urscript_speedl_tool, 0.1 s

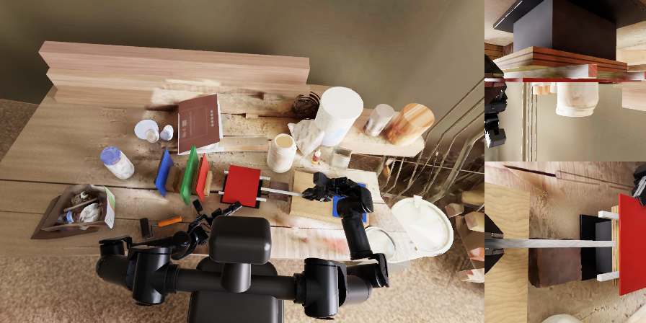R 307 1201 491, -64 76 10, 17 1 99, 10. L -6 1200 441, 80 1 60, 0 -100 1, 3. Camera 1292, 1 87 49, 100 -1 0

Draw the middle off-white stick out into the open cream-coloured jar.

speedl(in_tool([0.167, 0.017, -0.186, -0.12, -0.17, -0.29]), a=5) # right
rq_move(255) # right
speedl(in_tool([0.000, 0.000, 0.000, 0.00, 0.00, 0.00]), a=5) # left
rq_move(255) # left
